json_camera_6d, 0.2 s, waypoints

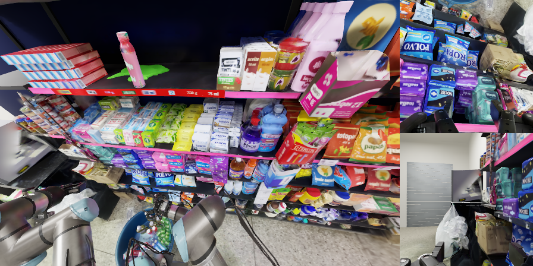R -341 447 834, -95 -16 26, 30 -69 66, 87. L -570 241 607, -14 4 99, -98 12 -14, 56. Camera 1773, -8 -71 -70
{"right": {"position": [-0.341, 0.447, 0.834], "rotation": [-0.075, -0.710, -0.700, 0.295, -0.687, 0.664], "gripper": 0.087}, "left": {"position": [-0.570, 0.241, 0.607], "rotation": [0.124, 0.992, -0.023, -0.983, 0.119, -0.141], "gripper": 0.056}}

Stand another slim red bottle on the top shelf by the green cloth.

{"right": {"position": [-0.341, 0.447, 0.834], "rotation": [-0.074, -0.709, -0.702, 0.295, -0.688, 0.663], "gripper": 0.088}, "left": {"position": [-0.567, 0.332, 0.613], "rotation": [0.226, 0.972, -0.064, -0.967, 0.216, -0.134], "gripper": 0.056}}
